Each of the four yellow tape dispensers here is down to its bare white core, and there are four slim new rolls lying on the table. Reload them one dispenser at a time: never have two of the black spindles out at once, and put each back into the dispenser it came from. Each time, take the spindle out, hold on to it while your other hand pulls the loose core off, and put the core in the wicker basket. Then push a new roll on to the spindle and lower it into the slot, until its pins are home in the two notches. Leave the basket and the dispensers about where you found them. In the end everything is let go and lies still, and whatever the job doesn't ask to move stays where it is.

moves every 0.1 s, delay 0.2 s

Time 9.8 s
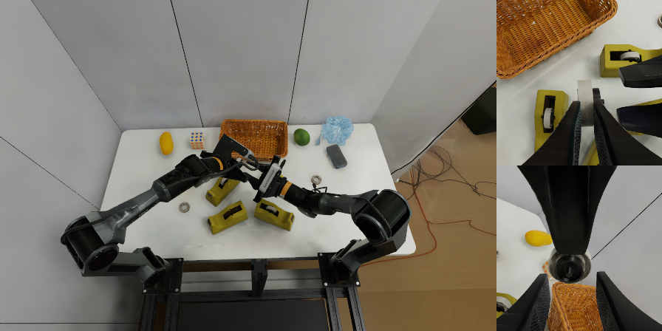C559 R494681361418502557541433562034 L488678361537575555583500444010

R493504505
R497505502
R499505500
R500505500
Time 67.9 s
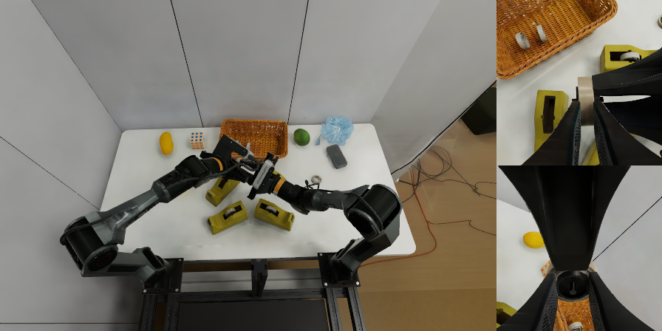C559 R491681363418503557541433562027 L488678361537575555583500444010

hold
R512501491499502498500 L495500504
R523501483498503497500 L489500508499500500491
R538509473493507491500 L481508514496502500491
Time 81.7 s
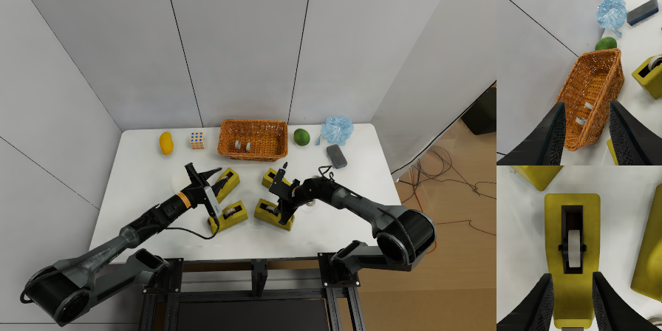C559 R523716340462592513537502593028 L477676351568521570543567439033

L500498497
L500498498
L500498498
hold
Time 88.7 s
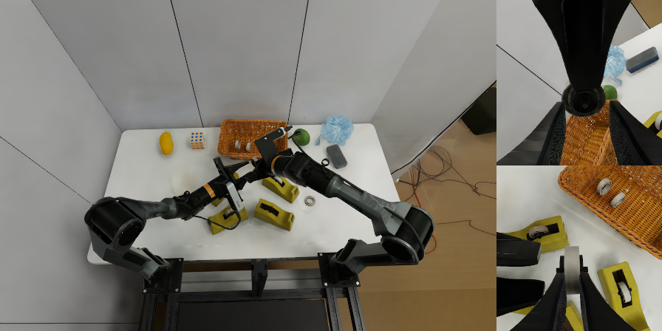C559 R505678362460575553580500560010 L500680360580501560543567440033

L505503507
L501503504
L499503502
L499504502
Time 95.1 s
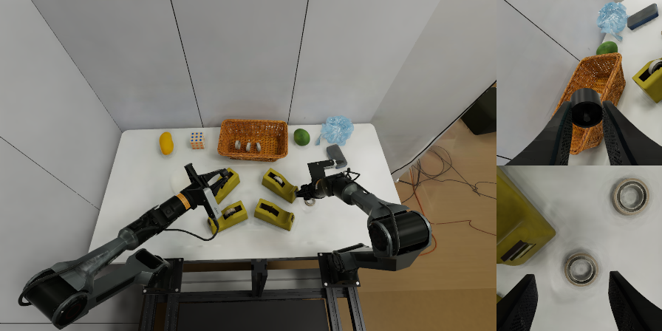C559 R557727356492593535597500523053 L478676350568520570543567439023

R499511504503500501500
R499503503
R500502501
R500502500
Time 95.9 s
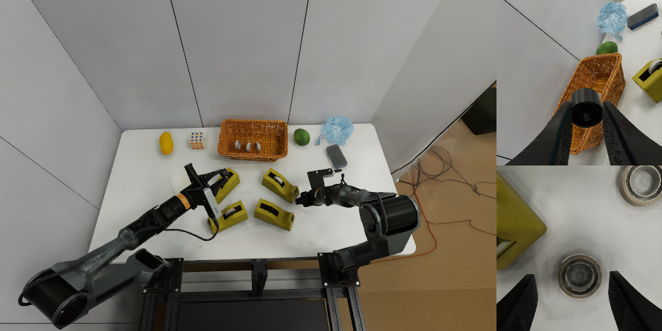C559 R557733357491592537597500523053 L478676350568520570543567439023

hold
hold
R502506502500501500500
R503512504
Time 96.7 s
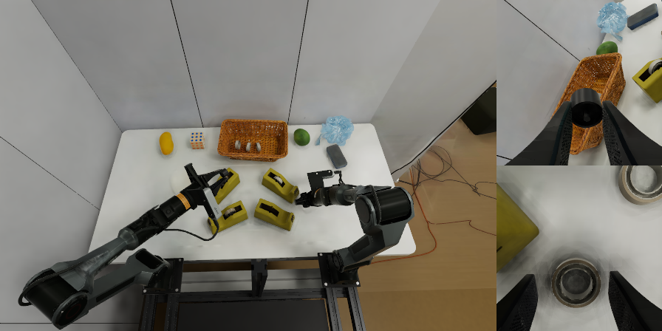C559 R558739357492593537598500521053 L478676350568520570543567439023

R500507501
R499503501
hold
hold
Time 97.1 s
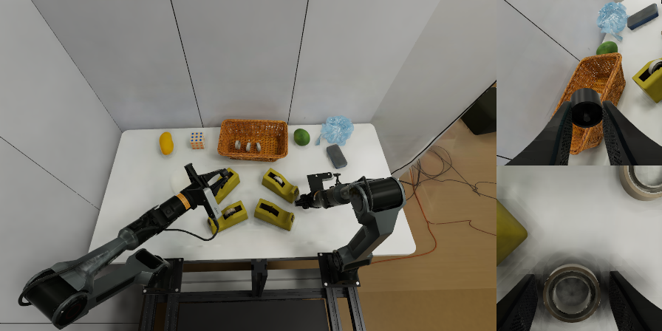C559 R558742358492592537598500520053 L478676350568520570543567439023

hold
R500500500500500500480
R500500500500500500480
R500500501500500500490
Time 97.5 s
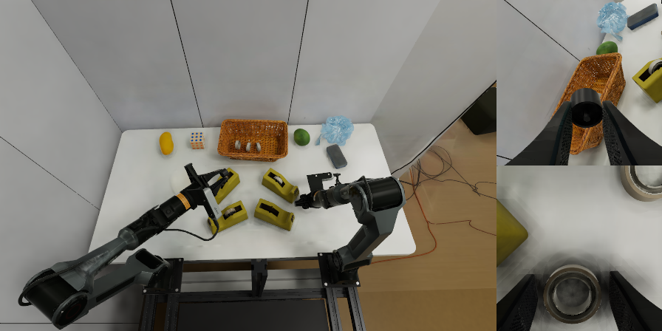C559 R558742358492592537598500521043 L478676350568520570543567439023

R500500500500500500493
R500500500500500500493
R500500500500500500493
R500487501504502501490
R500474501508503503490
R497453501513510509504
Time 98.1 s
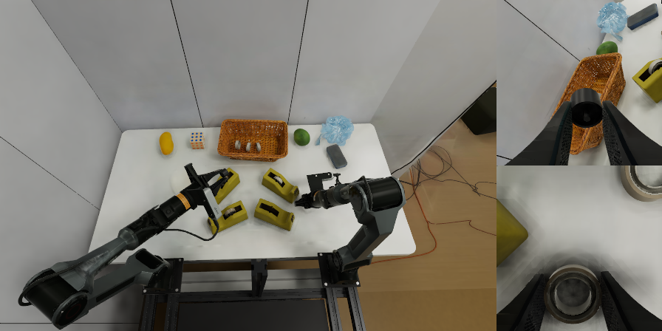C559 R558741358492592538598500521040 L478676350568520570543567439023

R494440500514516514500
R485434497511522523500
R477433495507524530500
R466438495500522536500
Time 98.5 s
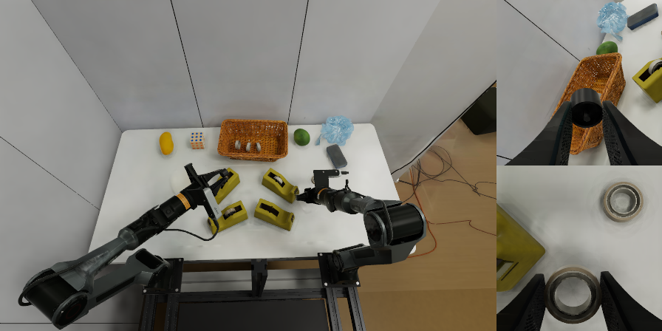C559 R557724360487583554599511506040 L478676350568520570543567439023

R458440496495520540500
R452445496489516541500 L508499496502505498490
R449448495485513541500 L516498492504510496490
R449450493481510541500 L522497489506515495490
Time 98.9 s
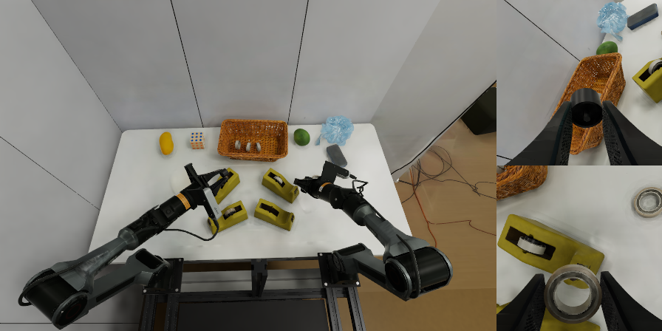C559 R545705359469576557585549480040 L478675350569519570543567439023

R448449493480508541490 L524497488507518495490
R445448490477504540504 L524498487507519495490
R443449490475501539500 L524497486507520495490
R440454485474495535500 L525496485506519494490
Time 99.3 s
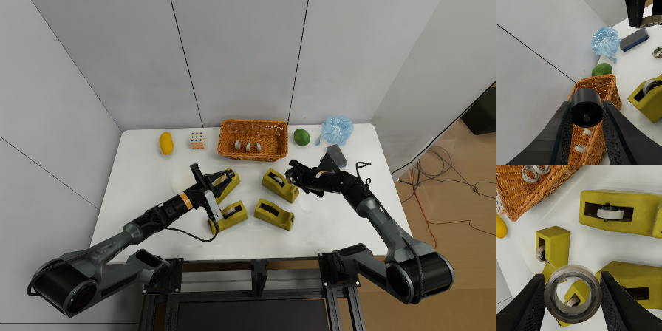C559 R529689357443569546554573458040 L484674348580511559537569437023

R438457480475491532490 L525495485506518494490
R445466478480488525490 L518495490506512496490
R452472478484487519504 L510496494505507498490
R470481484491490511500 L505497497503503500490
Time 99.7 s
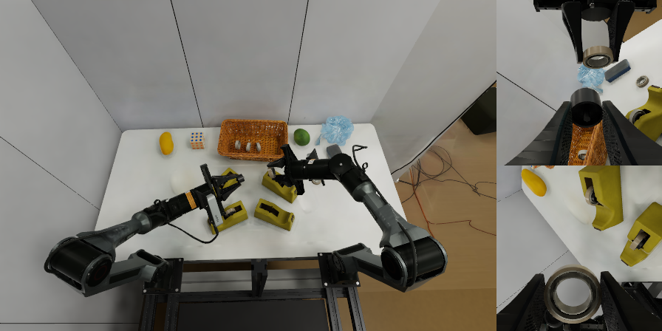C559 R512677354421556526531573438040 L491674344590503544530569434023

R484487490496494506500 L504498498502502500490
R492491493499497504500 L504499498
R494493494499497503500 L503499498
R495493495499497503500 L503499499
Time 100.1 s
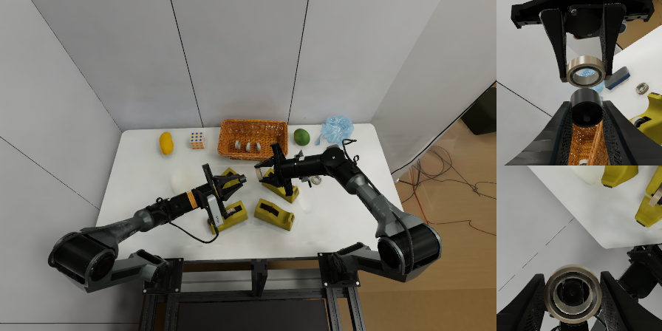C559 R506674351416551517530570435040 L492674344590502544530570435023

R495493495500497503500 L503499499
R496494496 L502500499
R497496498
R498497499
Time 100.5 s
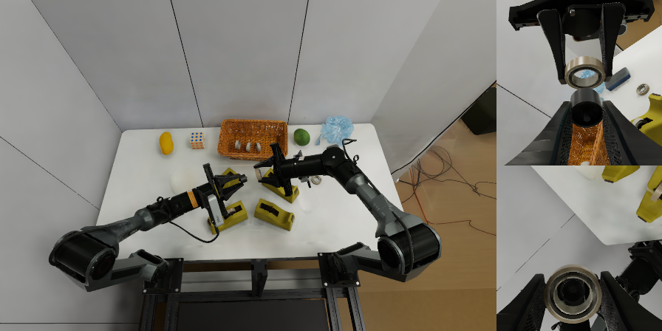C559 R505673350415550515529570434040 L492673344590502543529571436023

R499498499
hold
hold
R500500500500500500490
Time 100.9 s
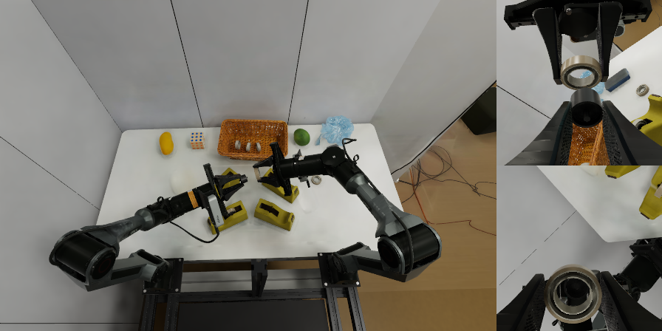C559 R504672350414549515529570435040 L492673344591502542529571436023

R496501497500500500504
R491502495
R487502494
R487503495499503499490
R489503497499504499490
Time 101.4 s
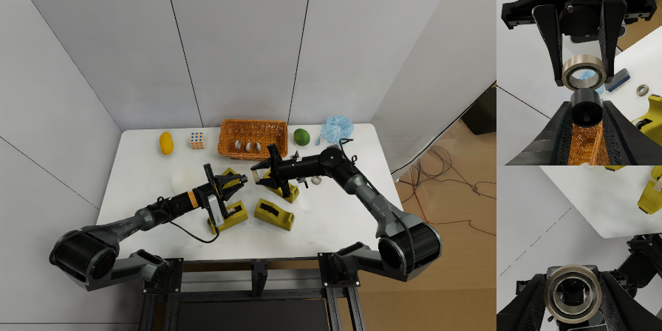C559 R501672347413549512531571437040 L492673344591502542529571436023

R490503498499504499504
R496503500500503499500
R500503502
R502503502
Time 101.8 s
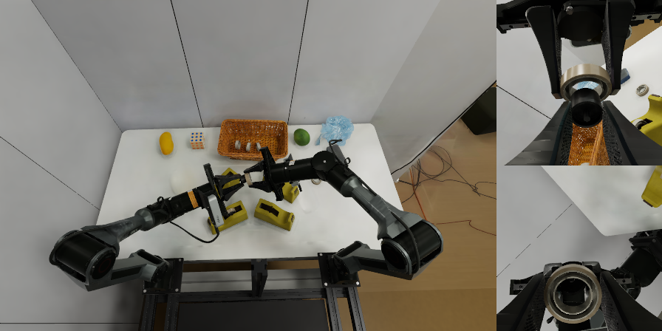C559 R497672346414549513530570435040 L492673344591502542529571436023

R502503502500502499490
R502503501
R502503501500502499504
R502503501
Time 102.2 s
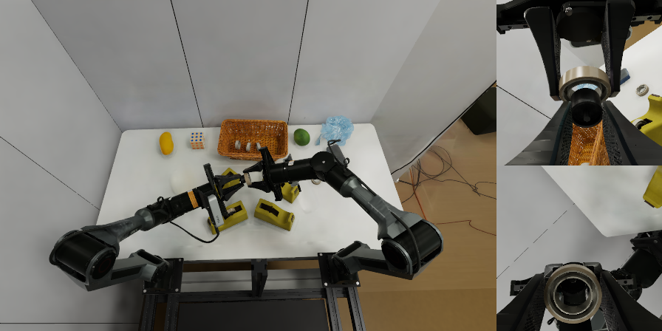C559 R497672346414549513530570435040 L492673344591502542529571436023

R502502501500501499490
hold
R501500500501500500504
hold
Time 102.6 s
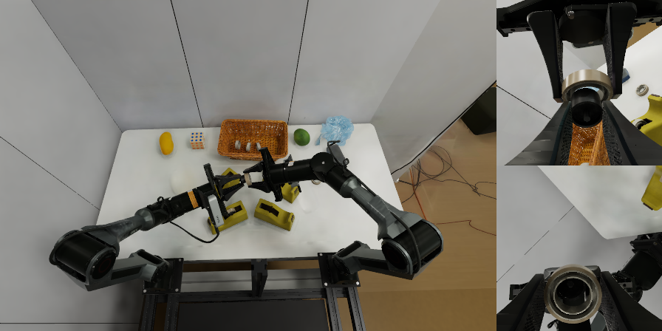C559 R497673346414550514530569434040 L492673344591502542528571436023

R501499500501500500490
R500501503
R499502505500500500504
R497504505
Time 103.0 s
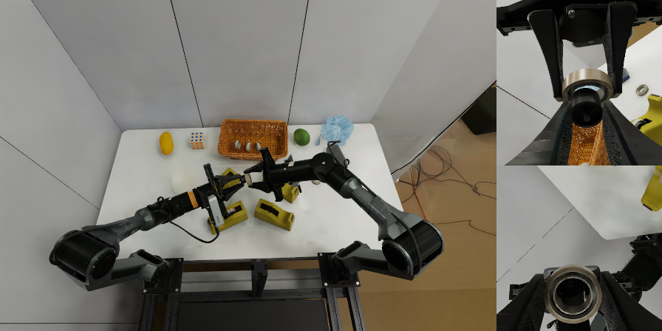C559 R498673346414550514530570435040 L492673344591502542528571436023

R496506506500500500490
R494505505499498502490
R492504503498497503504
R491502499496491508500
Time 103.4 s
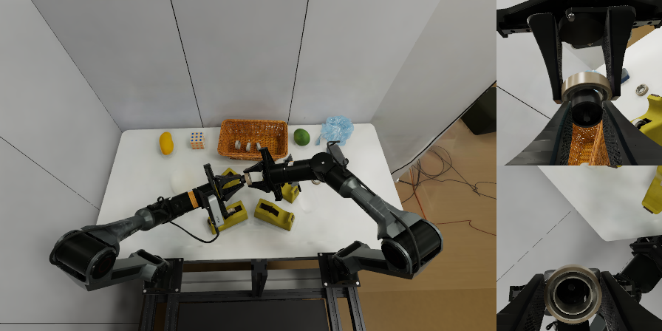C559 R497674347414549514530571436040 L492674344591502542528571436023

R491502499493486513490
R491500497494486513490 L500498499
R490497495495488511504 L500497499
R493497497497493507500 L501497498
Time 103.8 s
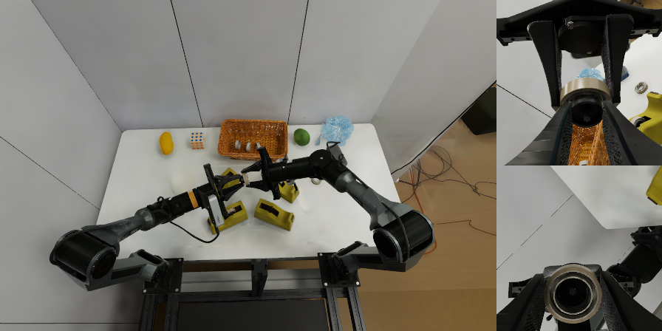C559 R495675347409541503530570435040 L492674344590503543528571435023

R494497497498496504500 L501497498
R495497497498497503500 L501497498
R495497497498498502500 L501497498
R495498498498498502500 L501498499
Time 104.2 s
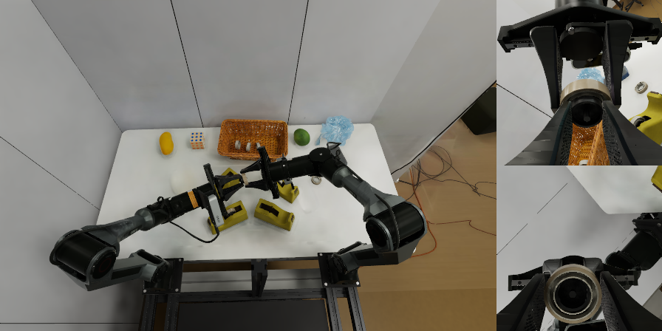C559 R494675347407538499529571436040 L492674344590503543528571435023

R495498498498498502500 L501498499
R496498498498498502490
R497498498
R497499498499498501504
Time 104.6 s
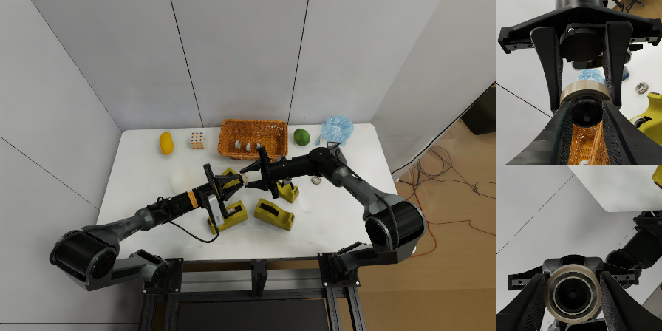C559 R494674347407537498529570435040 L492674344590503543529571436023

R497499498
R498499498500499501514
R498499498500499501514
R499499499500500500509
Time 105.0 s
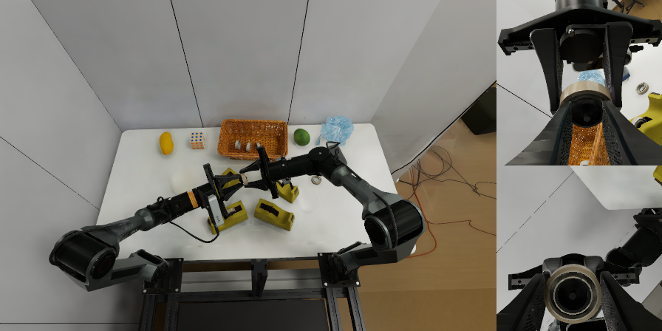C559 R493674346407536497530570435044 L492673344591502542528571435023

L498503503
R511498504501504500500 L498504505
R522496507502508500500 L499505506
R529496510514505491500 L502506511499496501490
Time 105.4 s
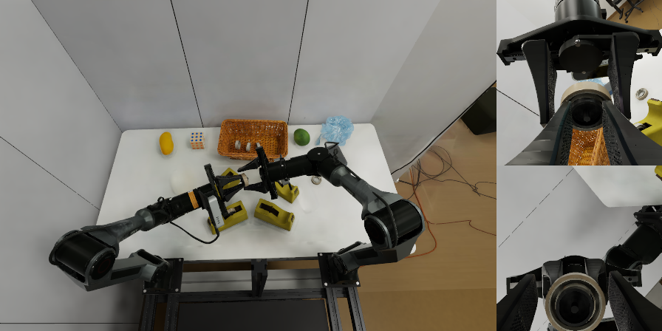C559 R493674346407536496529570435053 L493673343591501541528571436023

R531496513526500481500 L505509516498495501490
R528497514535494473475 L507511520498493501490
R526498516539492469475 L508512521498492501490
R522498516540490469487 L507512520498492501490
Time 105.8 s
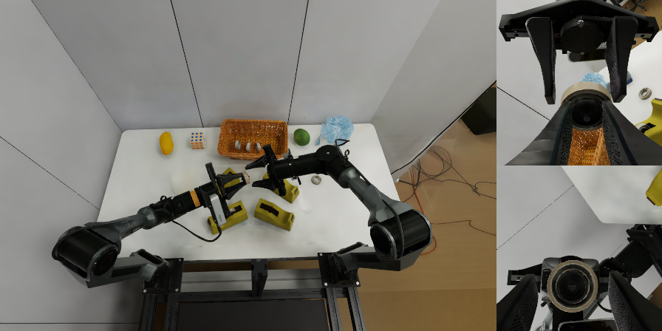C559 R501672349412548505540578452041 L495673346590500544531571436023

R519497514540488469500 L507512520498493502490
R517496515540487469500 L507512520498493502490
R516494516541486469500 L508513520498493502490
R514493516541484470500 L508513520498493501490
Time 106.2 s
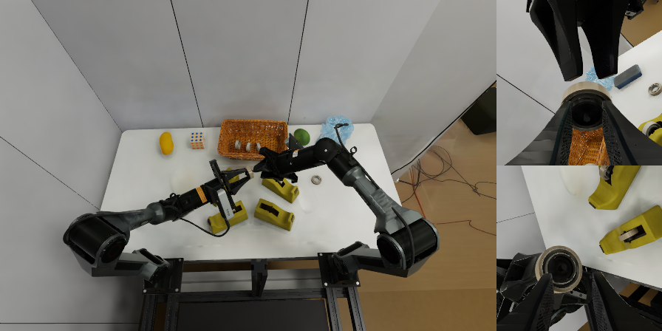C559 R506673351430570516570571494029 L497675351587500549535570438023

R512492517541484471500 L507513521498493501490
R508493517540482472500 L507513520498493501490
R504493518540480472500 L508511520498493501490
R499495518534482476500 L507510518498493501490
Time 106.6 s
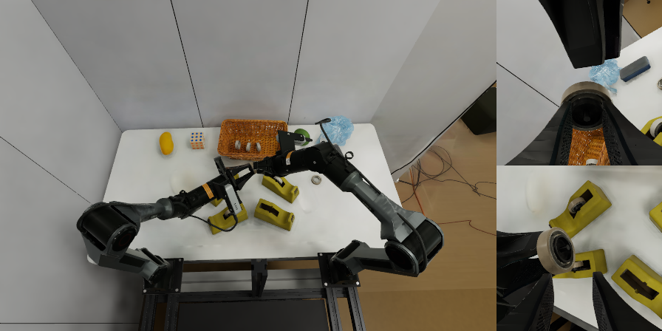C559 R509674354450579534585538536029 L500678357583502555539569439023

R495498517528484480500 L506509516498494501490
R496500513517491488500 L503509511499496501490
R498500509509496494500 L501509506499497502490
R499499505505498499500 L500507503
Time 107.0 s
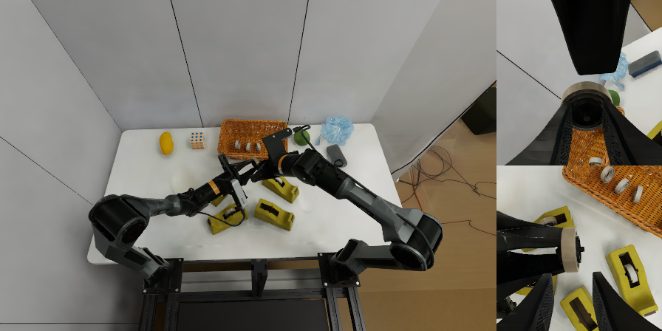C559 R508673358460577550581504559029 L502679362580501560543568441023

R499498504504499500500 L500505502
R499498504504499501500 L499506502
R499497504503499501500 L499506502
R499497503 L500505502
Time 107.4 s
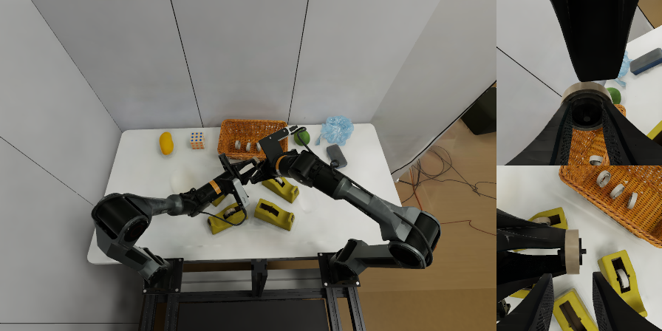C559 R508674358461577551580501560029 L503680362579502561544568441023

R500497502 L500504501
R500498501 L500503501
hold
hold
